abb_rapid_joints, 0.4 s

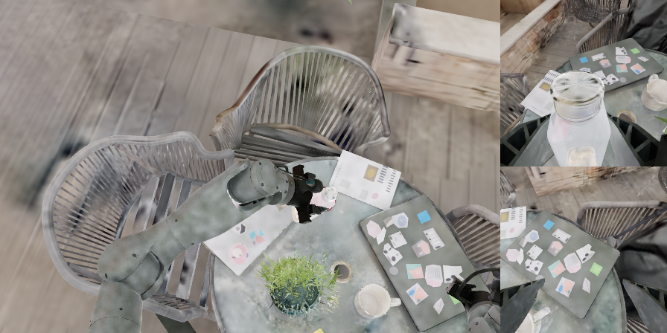R joints -58 34 27 -119 128 17 -22, 317 -534 277, 51 -28 -81, -48 -88 0, 82. L joints 26 -80 -29 -73 -25 45 -41, 510 -172 286, 23 -70 -67, -97 -20 -12, 49. Camera 55 -16 1313, 46 3 -89, 11 -99 2
T_ROB_R: MoveAbsJ [-57.5,33.9,27.4,-118.8,128.5,16.8,-22.3], vmax, fine, tool0;
T_ROB_R: g_MoveTo 82.0;
T_ROB_L: MoveAbsJ [26.2,-79.7,-28.7,-72.7,-24.6,44.8,-41.0], vmax, fine, tool0;
T_ROB_L: g_MoveTo 49.3;

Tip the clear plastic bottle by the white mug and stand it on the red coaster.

T_ROB_L: MoveAbsJ [21.4,-87.5,-22.5,-68.2,-22.5,44.7,-40.1], vmax, fine, tool0;
T_ROB_L: g_MoveTo 35.3;
